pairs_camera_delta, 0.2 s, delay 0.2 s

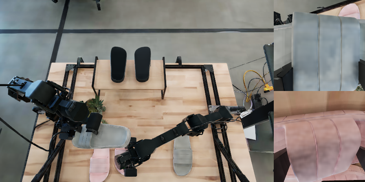R -56 348 945, -35 40 85, 0 91 -42, 79. L -186 159 700, 35 66 66, -90 5 43, 62. Camera 1047, 0 -43 -90

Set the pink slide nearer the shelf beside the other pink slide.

R: position x=+10 y=-12 z=-22 rotation rx=-0.1 ry=+0.2 rz=-0.2 grip=+1 | L: position x=+0 y=+0 z=+0 rotation rx=+0.0 ry=+0.0 rz=+0.0 grip=-27
